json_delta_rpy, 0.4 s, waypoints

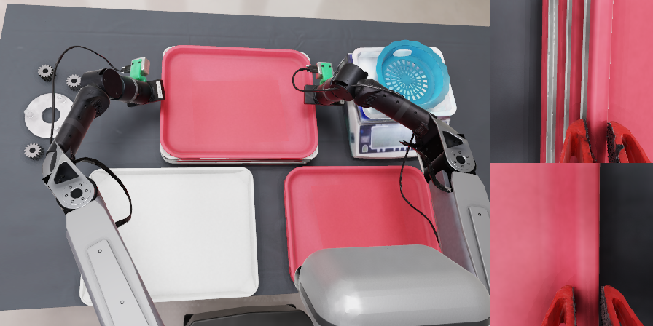R 620 -145 91, 27 -1 -96, -4 -100 0, 10. L 636 292 90, 30 -46 -84, -3 -88 47, 9. Camera 183 206 1010, 27 -14 -95, -7 -99 13

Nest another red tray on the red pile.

{"right": {"position": {"x": -0.9, "y": 1.8, "z": 25.9}, "grip": 0.00}, "left": {"position": {"x": -0.8, "y": 0.7, "z": 24.2}, "rotation": {"roll": 0.5, "pitch": 0.0, "yaw": 0.0}, "grip": 0.00}}
